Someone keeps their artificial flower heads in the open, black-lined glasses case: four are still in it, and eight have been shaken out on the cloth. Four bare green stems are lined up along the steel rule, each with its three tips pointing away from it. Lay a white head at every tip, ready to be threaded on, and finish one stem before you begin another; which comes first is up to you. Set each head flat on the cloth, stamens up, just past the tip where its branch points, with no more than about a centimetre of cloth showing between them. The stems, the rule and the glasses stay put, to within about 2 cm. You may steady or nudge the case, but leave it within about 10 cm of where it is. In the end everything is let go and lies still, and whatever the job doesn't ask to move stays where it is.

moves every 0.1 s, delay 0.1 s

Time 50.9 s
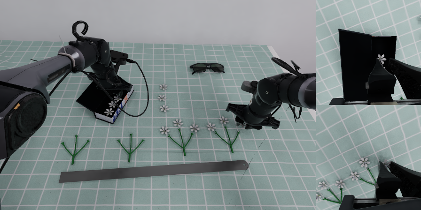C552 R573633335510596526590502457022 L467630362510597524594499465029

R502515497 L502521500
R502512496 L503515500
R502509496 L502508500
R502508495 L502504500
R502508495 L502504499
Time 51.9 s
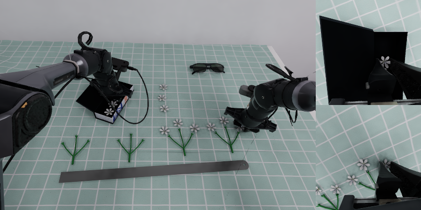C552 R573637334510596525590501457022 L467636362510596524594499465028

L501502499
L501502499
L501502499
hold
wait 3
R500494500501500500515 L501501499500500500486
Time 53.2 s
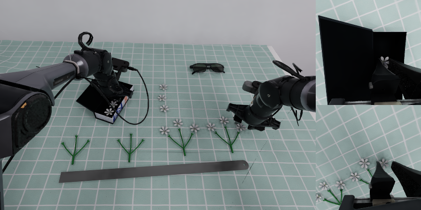C552 R574631335510595530591504458036 L467636361510597524594499465022

R527474501497480495500 L509451480501493500490
R530474503498477496500 L516457466502488501490
R530476505501479497500 L524479446501481501490
R530478506503482498500 L527498434501477502490
R522484506503490499500 L524509442503481500490
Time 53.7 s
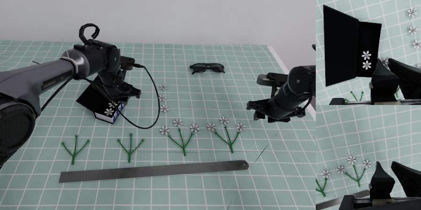C552 R587623335509595529598496482036 L475626346506597522597499477022

R515488505503495500500 L521512454505486499490
R506491505503499500500 L512510478505493498490
R501492505 L505507494504496498490
R498492505 L501500504504499499490
R498492505 L499495507504499499490
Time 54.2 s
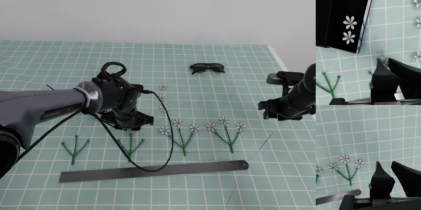C552 R593622335508595530599496488036 L482633329502597523600499492022

R498492505 L499494506
R498492505 L498494506
R498494504 L498493505
R499497502 L498493505
L498493505
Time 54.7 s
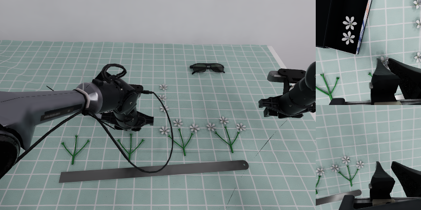C552 R593620336508595532599496488036 L482634330503597525600499492022

L499494504
L499495504
L499496503
L500497502
L500498502
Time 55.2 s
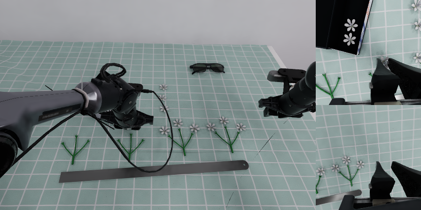C552 R592620336508595532599496488036 L482633330503597526600499492022

hold
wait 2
L499507502
L499515503
L499518503
L499519502
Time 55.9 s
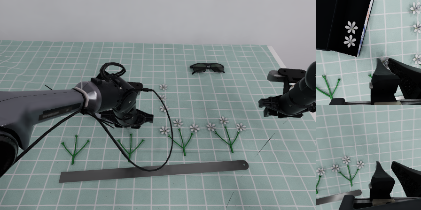C552 R592620336508595532599496488036 L482633332503596527600499492022

L498515499
L498512497
L498510496
L498510496
L498510495
L498510495
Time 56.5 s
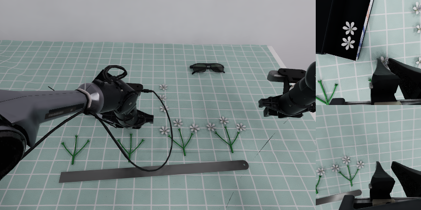C552 R592620336508595532599496488036 L482635333504596528600498492022

L498508496
L499504498
hold
hold
hold
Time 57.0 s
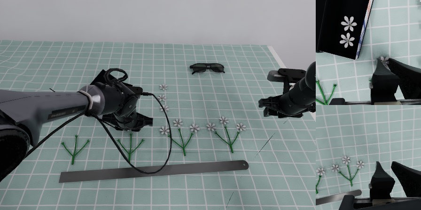C552 R592620336508595532599496488036 L482637332503596527600499492022

L500493500501500500515
L500485500503500499515
L504475507504500498509
L508467513505500497500
L524469531504511499500
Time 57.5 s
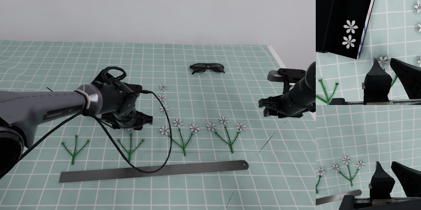C552 R592620336508595532599496488036 L482634333504596529600498493036

L538473545503521500500
L549483556506530499500
L552494558508534498500
L545502551508529498500
L538506544507522498500
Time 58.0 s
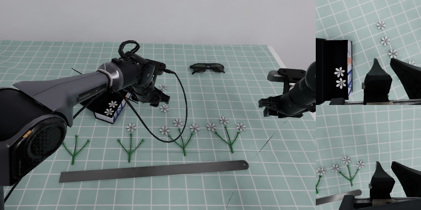C552 R592620336508595532599496488036 L499628354516592535592499460036

L525509526503512498500
L514510514501506498500
L507505505
L504499502
L504494502
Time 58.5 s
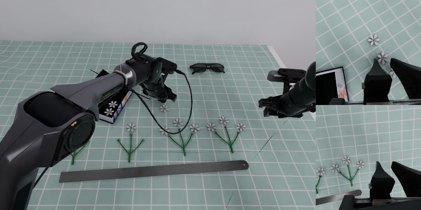C552 R592620336508595532599496488036 L506634363522591535585500447036

L504492502
L504492502
L504492502
L503493502
L502494502
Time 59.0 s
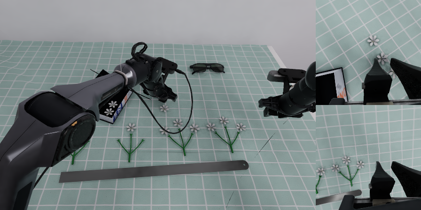C552 R592620336508595532599496488036 L507634363523591535585500447036

L501496501
L500497500
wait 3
L501506501
L502514502
L503517503500500501500
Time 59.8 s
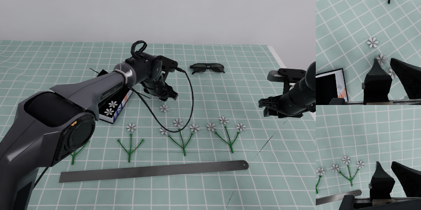C552 R592620336508595532599496488036 L507633363524590536585499447036

L504519503
L503514503
L501508503
L501505503
L501504503
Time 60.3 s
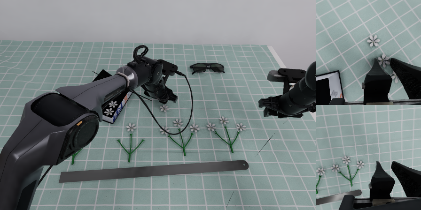C552 R592620336508595532599496488036 L507637364523591535585499447036

L501504502
L501504502
L501504502
L501504501
L501502500
hold
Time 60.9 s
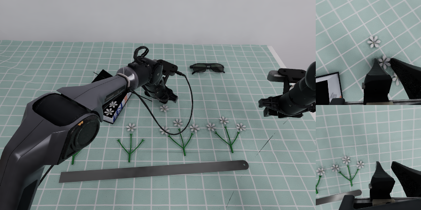C552 R592620336508595532599496488036 L508637365523590536585499447036

hold
hold
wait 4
L500500499500501500479
L500500499500501500479
L500492499501501500490
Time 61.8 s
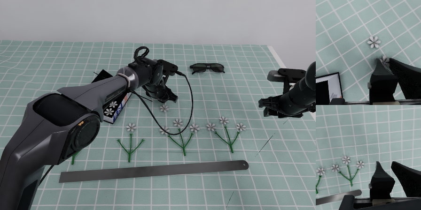C552 R592620336508595532599496488036 L508637365523590536585500447024

L499484500502500499493
L495475492501500499493
L491465484501501500493
L484469459500503501490
L479477437499505501490
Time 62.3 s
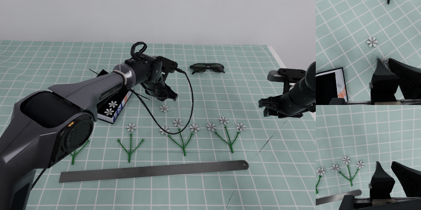C552 R592620336508595532599496488036 L506631361524590537585500447022

L475490424499506501490
L473496422500506500490
L477501434502506499490
L482505447502505499490
L490508470502504499490
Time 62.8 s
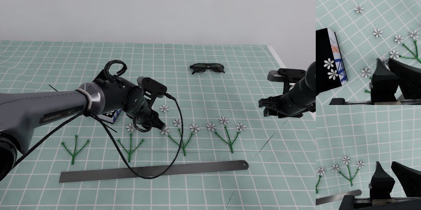C552 R592620336508595532599496488036 L496629331525591532580500441022

L496510486502502499490
L499505497
hold
hold
hold
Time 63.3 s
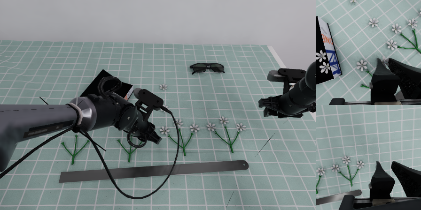C552 R592620336508595532599496488036 L495632325526591533579500439022

hold
hold
hold
L499498500
hold
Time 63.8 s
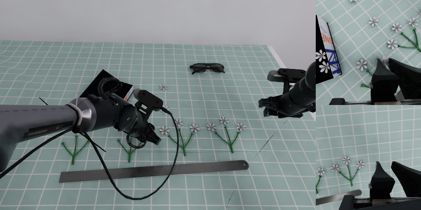C552 R592620336508595532599496488036 L495632325526591533579500438022

hold
hold
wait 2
L501508502
L502516503
L502519503
